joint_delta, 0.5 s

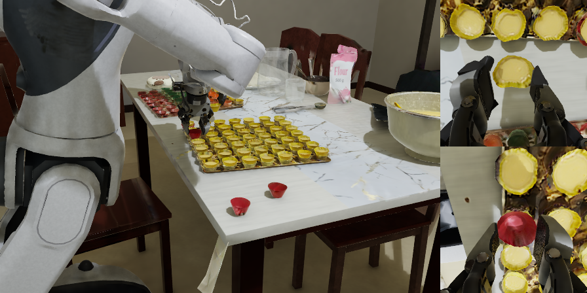R joints -24 -88 -4 -84 -32 1 65, 284 163 44, 3 34 -94, 100 -7 0, 39. L joints -4 -30 26 -84 55 -53 -7, 399 310 78, -2 -34 -94, -100 7 0, 36. Camera -46 -941 450, 32 87 -37, 94 -35 0

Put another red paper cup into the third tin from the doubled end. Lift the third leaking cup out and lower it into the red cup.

R493497494513495494489496 L500500500500500500500497
